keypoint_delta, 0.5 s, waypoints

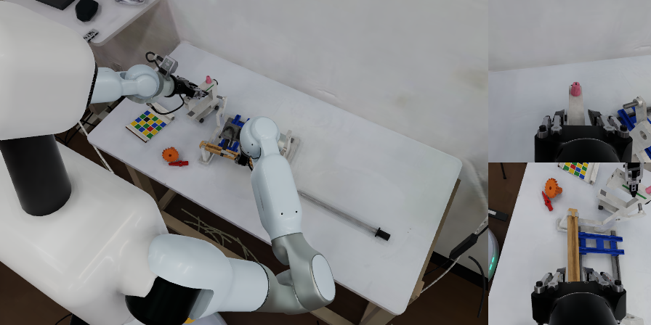R -30 1050 716, -19 88 43, 38 -33 86, 35. L -167 1062 997, 47 71 53, 75 0 -66, 47. Camera 1183, -2 84 55, 100 2 0

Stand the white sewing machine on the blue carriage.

R500500500498502496502499504 L500499501467501528534502469
